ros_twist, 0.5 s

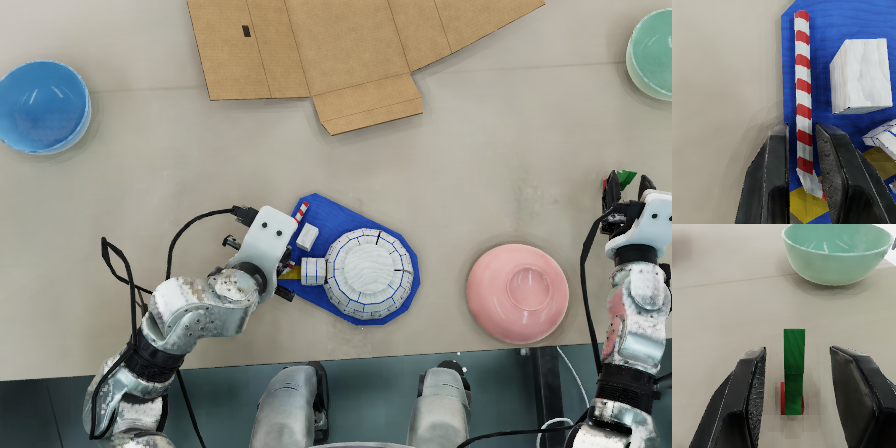R 354 -382 53, 94 -20 -26, -21 -98 -2, 35. L 296 77 15, 52 -31 -79, -51 -86 0, 15. Camera 140 12 826, 22 -1 -98, -5 -100 0

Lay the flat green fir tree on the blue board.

right_twist: {linear: {x: 0.000, y: 0.001, z: 0.000}, angular: {x: 0.00, y: 0.00, z: 0.00}}
right_gripper: {position: 0.000}
left_twist: {linear: {x: 0.000, y: 0.000, z: 0.000}, angular: {x: 0.00, y: 0.00, z: 0.00}}
left_gripper: {position: 0.015}
